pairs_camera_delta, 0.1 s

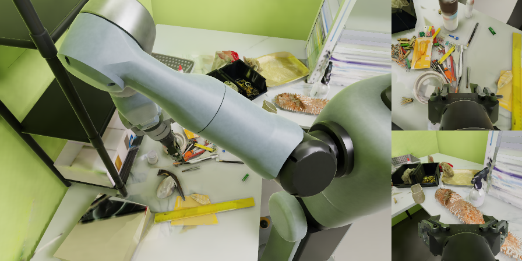R 597 -87 1002, -45 -20 87, 84 -41 35, 103. L -53 88 933, 29 48 82, 32 76 -56, 50. Camera 875, 0 -60 -80

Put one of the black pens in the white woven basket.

L: position x=-2 y=+14 z=-1 rotation rx=-0.5 ry=+0.9 rz=+1.2 grip=+2
